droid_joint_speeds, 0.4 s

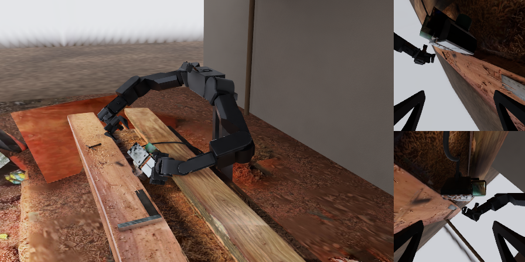R joints -71 36 104 -58 49 -64 -66, 549 -141 207, -41 77 -48, -73 5 69, 92. L joints 14 -62 -27 81 -57 26 71, 483 333 198, 14 -89 -43, 27 45 -85, 90. Torso joints 17. Base. Camera 810 1736 898, -33 -88 -34, -94 35 0

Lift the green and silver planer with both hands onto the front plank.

[0.22, -0.14, -0.12, 0.12, 0.11, -0.28, 0.16, 0.01, 0.34, 0.37, -0.31, -0.47, 0.09, 1.24, 0.60, 0.01, 0.000, 0.000, 0.000, 0.000]
